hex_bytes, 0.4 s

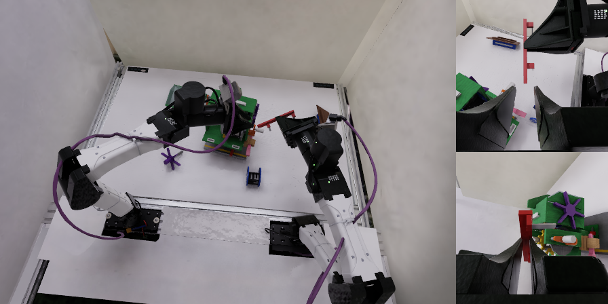R 177 602 433, -23 12 96, 36 93 -3, 10. L 74 590 420, 97 14 21, 22 -9 -97, 28. Camera 922, 2 88 47, 100 -2 0

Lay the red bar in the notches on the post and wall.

80D80B8078098157FEFFF81F7F690C8077F97F5AF5
